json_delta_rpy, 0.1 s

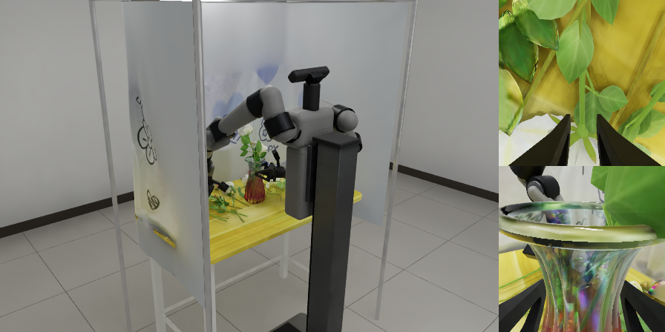R 430 -127 156, 53 84 7, 85 -53 0, 63. L 517 120 45, 9 8 -99, -59 81 1, 22. Camera -1062 1170 907, 72 -60 -34, -64 -77 0

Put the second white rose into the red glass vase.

{"right": {"grip": 0.54}, "left": {"position": {"x": 0.8, "y": -0.2, "z": -2.7}, "rotation": {"roll": 0.4, "pitch": -0.7, "yaw": -0.2}, "grip": 0.25}}
